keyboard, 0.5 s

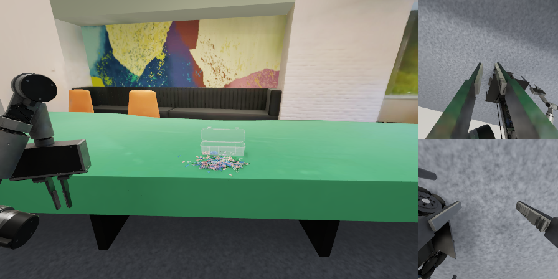R 378 965 53, 5 99 10, 100 -6 5, 92. L -401 328 413, 0 100 -1, 97 0 25, 20. Base. Head 0 19. Camera 467, 0 33 95, 100 0 0

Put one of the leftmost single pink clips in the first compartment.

L> x1 B 19 -9 0.0
